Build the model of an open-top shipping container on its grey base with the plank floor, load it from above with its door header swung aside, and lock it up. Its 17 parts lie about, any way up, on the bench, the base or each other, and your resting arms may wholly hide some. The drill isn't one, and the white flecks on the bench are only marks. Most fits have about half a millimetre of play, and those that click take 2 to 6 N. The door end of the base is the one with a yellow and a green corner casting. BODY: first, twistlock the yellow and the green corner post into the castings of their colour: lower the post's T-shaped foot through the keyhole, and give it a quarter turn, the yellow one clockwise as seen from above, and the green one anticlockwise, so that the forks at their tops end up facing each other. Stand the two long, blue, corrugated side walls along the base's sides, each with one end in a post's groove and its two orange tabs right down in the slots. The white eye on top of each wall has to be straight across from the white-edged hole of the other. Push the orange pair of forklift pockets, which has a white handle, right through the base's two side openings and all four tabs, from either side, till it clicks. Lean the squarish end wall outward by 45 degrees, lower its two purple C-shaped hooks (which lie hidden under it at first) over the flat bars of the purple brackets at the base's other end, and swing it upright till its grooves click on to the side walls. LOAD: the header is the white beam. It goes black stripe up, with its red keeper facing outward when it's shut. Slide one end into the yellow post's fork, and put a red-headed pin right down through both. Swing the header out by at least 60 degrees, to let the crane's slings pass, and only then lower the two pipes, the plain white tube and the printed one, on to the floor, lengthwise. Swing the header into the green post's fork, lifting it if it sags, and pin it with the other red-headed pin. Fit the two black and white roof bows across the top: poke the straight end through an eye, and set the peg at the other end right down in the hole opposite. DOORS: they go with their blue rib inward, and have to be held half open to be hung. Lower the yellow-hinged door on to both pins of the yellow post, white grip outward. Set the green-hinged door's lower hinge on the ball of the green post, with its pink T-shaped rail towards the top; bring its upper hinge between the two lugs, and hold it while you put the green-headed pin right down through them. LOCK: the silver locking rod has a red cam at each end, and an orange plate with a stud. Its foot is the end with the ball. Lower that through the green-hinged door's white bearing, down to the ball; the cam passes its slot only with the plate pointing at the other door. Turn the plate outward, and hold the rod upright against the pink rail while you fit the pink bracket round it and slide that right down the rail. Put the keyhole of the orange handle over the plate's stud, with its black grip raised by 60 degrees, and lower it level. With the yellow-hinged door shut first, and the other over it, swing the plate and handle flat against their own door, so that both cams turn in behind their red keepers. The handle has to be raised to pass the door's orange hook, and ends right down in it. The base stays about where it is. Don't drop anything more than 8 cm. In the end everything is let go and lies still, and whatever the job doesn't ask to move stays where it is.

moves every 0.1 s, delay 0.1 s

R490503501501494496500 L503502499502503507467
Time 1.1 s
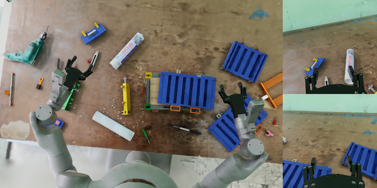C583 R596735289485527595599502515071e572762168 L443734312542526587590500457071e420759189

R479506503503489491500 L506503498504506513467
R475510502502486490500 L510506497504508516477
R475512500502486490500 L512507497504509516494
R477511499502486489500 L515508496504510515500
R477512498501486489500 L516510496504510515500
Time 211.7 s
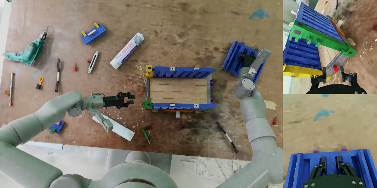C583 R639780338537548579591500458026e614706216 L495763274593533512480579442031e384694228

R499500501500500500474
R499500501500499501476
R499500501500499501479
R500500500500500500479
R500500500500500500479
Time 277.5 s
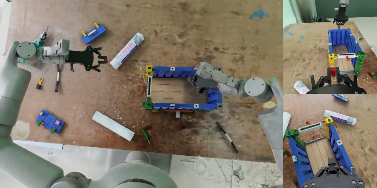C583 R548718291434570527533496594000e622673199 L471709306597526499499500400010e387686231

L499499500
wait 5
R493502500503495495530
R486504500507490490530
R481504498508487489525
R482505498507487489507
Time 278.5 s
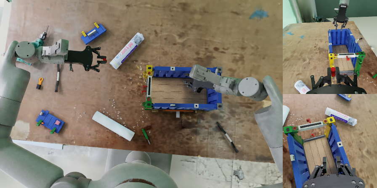C583 R544719291439575525522485596029e620671202 L471708306597526499499500400010e387686231

R483505498507487489500
R483504497508486489500
R484504497508487489500
R485505497507487488500
R485505497507487488500
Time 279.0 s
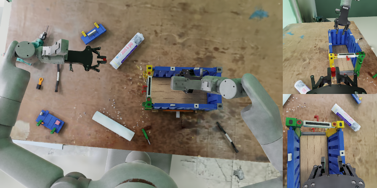C583 R537722290449583524495470595030e616667208 L471708306597526499499500400010e387686231

R485504497507486489500
R486504497507486489500e490494511
R487504498507487489500
R486504497507486490500
R487504497507486489500
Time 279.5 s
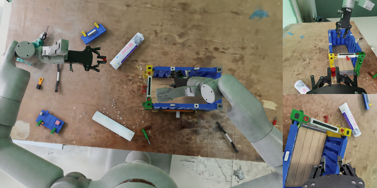C583 R530724289461589524466462586030e610662213 L471708306597526499499500400010e387686231

R488504497507487489500
R488504497507487489500
R489504497507486488500
R489503497507486488500
R489503497506487489500
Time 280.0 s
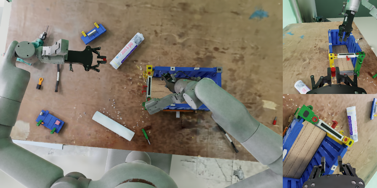C583 R524726288474592529438461568030e603657218 L471708306597526499499500400010e387686231

R490503498506487489500
R491503498507486488500
R491503498507486488500
R491502498506487488500
R491502498506487488500
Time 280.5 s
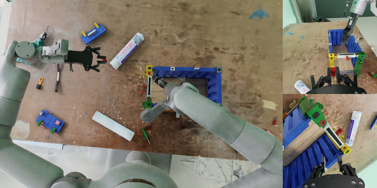C583 R520727288484593534419468548030e596652220 L471708306597526499499500400010e387686231

R491502498506487488500
R491502498506487488500e480484501
R491501499507486488500e480483500
R492500500507486488500
R492500500506488489500
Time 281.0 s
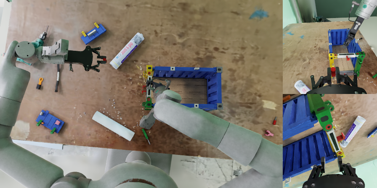C583 R516728288494590542405482524030e588646222 L471708306597526499499500400010e387686231

R493500500505490490500
R494500499504492492500
R495500499504492493500
R495500500504491492500
R494500500504491492500e484489497
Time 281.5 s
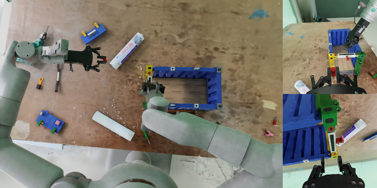C583 R512728288499587550400496506030e582643222 L471708306597526499499500400010e387686231

R496500500503495495500e488491497
R500499500502499498500
hold
hold
hold
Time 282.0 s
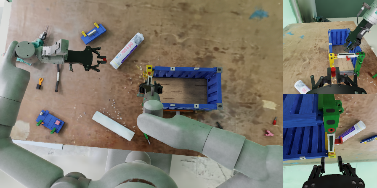C583 R512728288501586551400499503030e578641222 L471708306597526499499500400010e387686231

hold
R499509506499500499500
R498518512498501498500
R498516508
R498515506
R499514507
R500513505
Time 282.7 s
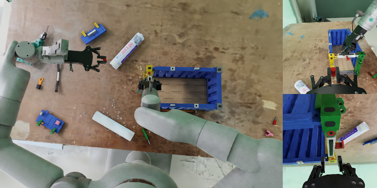C583 R511735292503586550400501504030e575643226 L471708306597526499499500400010e387686231

R500510505
R499509505
R499509504
R499508503
R500507503e503508506
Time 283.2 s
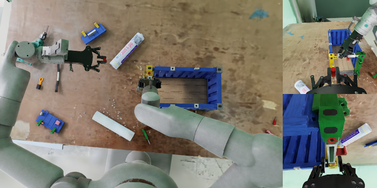C583 R511739294503587550400501504030e574646228 L471708306597526499499500400010e387686231

R500504502e504507505
R499504501
R499503503
R499503502
R499503501
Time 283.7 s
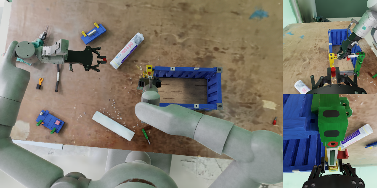C583 R512740295503587550400501504030e575648230 L471708306597526499499500400010e387686231

R499502500499499500488
R499501500500499500488
R499500501500500501491
hold
hold
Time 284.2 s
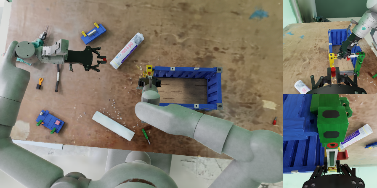C583 R511741295502587550400500504018e575648230 L471708306597526499499500400010e387686231

hold
hold
R500501500500500500482
R500502501500500500482
R500501501500500500485
R500501500500500500485
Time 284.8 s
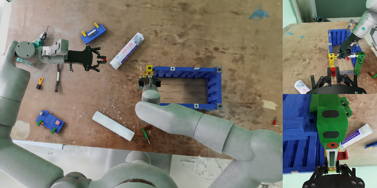C583 R511741296502587550400500504016e575648230 L471708306597526499499500400010e387686231

R501501500500500500485
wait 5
R500501499500499499490
R499501499
R499501498500498499490
R499501498500497499490
R499501498
hold
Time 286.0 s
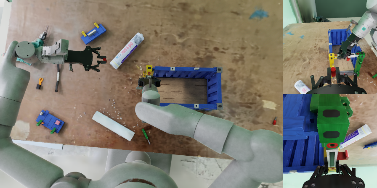C583 R511741296501586550400501501016e575648230 L471708306597526499499500400011e387686231

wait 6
R500501498500500501490
R500501497
R500501498
hold
hold
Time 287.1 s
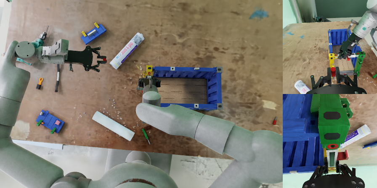C583 R511741295500586551400500501016e576648230 L471708306597526499499500400011e387686231

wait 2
R499500499
R499499499
R499499499500499500515
R499500499500500500515
R499499500500500500513
R500498502
R499497502
R499497502
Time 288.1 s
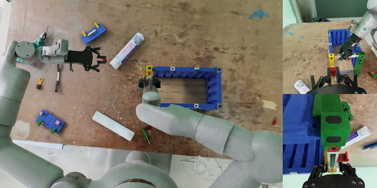C583 R511741295500587550400500500029e576648230 L471708306597526499499500400011e387686231

R499498502
R499498501
hold
R500497499
R500495497
R500489493
R500484491
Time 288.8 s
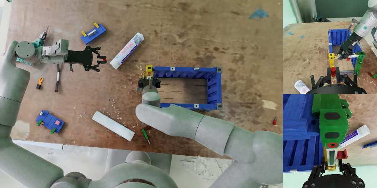C583 R511739294501586550400500500029e576647228 L471708306597526499499500400011e387686232

R500480490 L514507501
R500479489 L528513501
R500483491 L529514498
R506478496501502503500 L526513497
R512470500501504505500 L527514498500501501490
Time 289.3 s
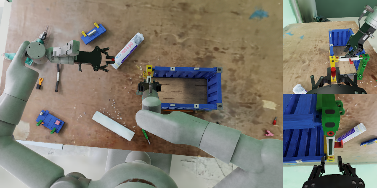C583 R511730289500586550400499501029e580643223 L480712307597526500500501400011e389687234

R515465502501505506500 L529515496
R514465501502504506500 L529515495
R513464500502504507500 L530515494
R513465498502503507500 L529515493
R513465496502503507500 L529515492
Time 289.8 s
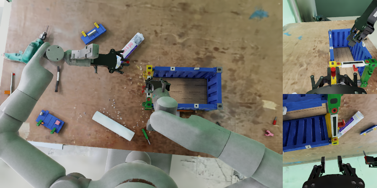C583 R518713289494585552401488508029e589641215 L495718306596526499499501400011e392688239

R512467495502503506500 L527514491
R510469495502502506500 L524513491
R507478496501501505500 L517510494
R504490498e503496490 L515509494
R501498500e498495494 L515508494
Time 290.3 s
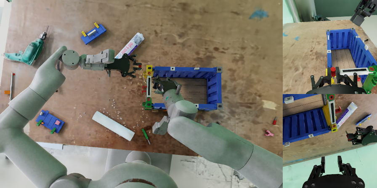C583 R521701287488583554403479510029e596640207 L505723303596527499499501400011e395689242

L514508493499501499490
L511507494
L509506495
L508505496
L507505496
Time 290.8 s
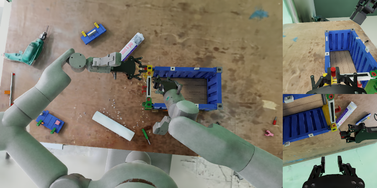C583 R522701287489583554403480511029e596639206 L510725301597526498498501400011e397690244

L507505496
L507504496
L506504497
L503504498
L501503498
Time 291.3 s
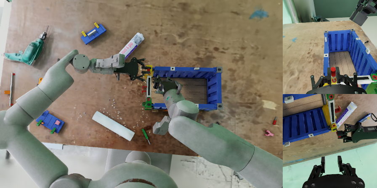C583 R522701287489583554403480511029e596639206 L512725300597526498498500400011e397690244

L501503498
L501503499
L500503499
hold
hold
hold
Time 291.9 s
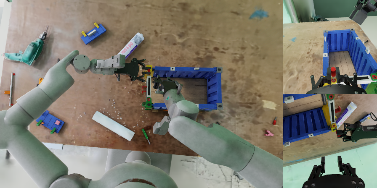C583 R522701287489583554403480511029e596639206 L512726300597526498498500400011e397690244

hold
L502502500500499501490
L503505500500499502490
L502503500
hold
L500501501
L500502500
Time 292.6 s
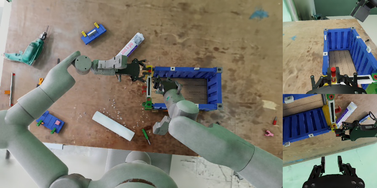C583 R522701287489583554403480511029e596639206 L513728300596527499499500400011e398690245

L500504500
L500504500
L500504500
L500504501
L500505501
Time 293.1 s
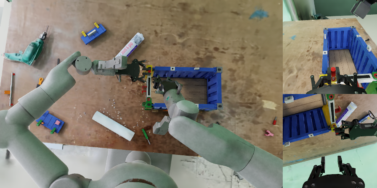C583 R522701287489583554403480511029e596639206 L513729300596527499499500400011e398691245

L500505501
L500505500
L500505500
L500504500
L500504501
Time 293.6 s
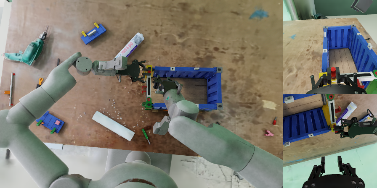C583 R522701287489583554403480511029e596639206 L513732300596527499499500400011e398692245

L500505501
L500505500
L500505500
L500504500
L500503500
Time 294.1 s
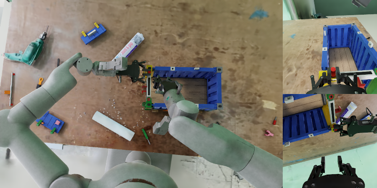C583 R522701287489583554403480511029e596640206 L513734300596527499499500400011e398692245

hold
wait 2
R502501501499503507500 L500501500500500500514
R505503503498506514500 L500501500500500500513
R510505505497509517500 L500500500500500500511
R511505505497510517500
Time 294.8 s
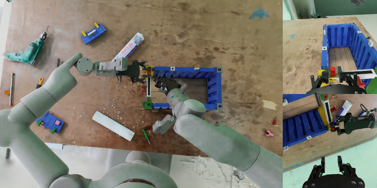C583 R523701288479582554408465518029e601643205 L513734300596527499499500400022e398693245

R512505505498511516500 L497498500
R514506505497511516500 L494497500
R515506505497512515500 L490496500
R517506506497513515500 L488495500
R517507505497512514500e519522493 L483493500
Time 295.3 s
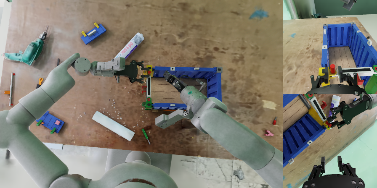C583 R529703291468577556426443537029e610651201 L510734300596527499499500400022e397692244

R519508505497513514500e519523493 L480492500
R517507504497514514500 L485490498505505504507
R518507503496514513500 L492488494511510507507
R519507503496514513500 L496485494513511508505
R519508503497514513500 L496486494513511509500
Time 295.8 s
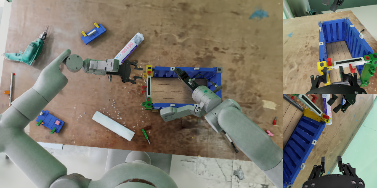C583 R538706294465572560453431555029e618660197 L503730297593536492487510401028e395689242

R518508502497514513500 L497488495513511510500
R518508501496514513500 L497489495512511510500
R518507500496513513500 L497490495512511510500
R517507500496513513500 L498491496512511510500
R516506500496513513500 L499493496512512510500
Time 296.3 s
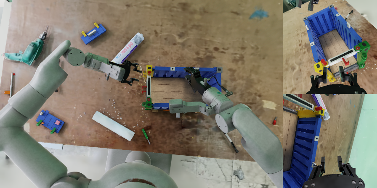C583 R546709295464568564484428567029e623668191 L501727295581556484465525410029e398682244

R515506500496513513500 L499494496512512510500
R515504500496513514500e508521489 L499495496512511511500
R515503499497513514500e508522488 L499496496512511511500
R516505499497512515500 L500496496512511511500
R516506498496512515500 L501497496511511511500e514476503
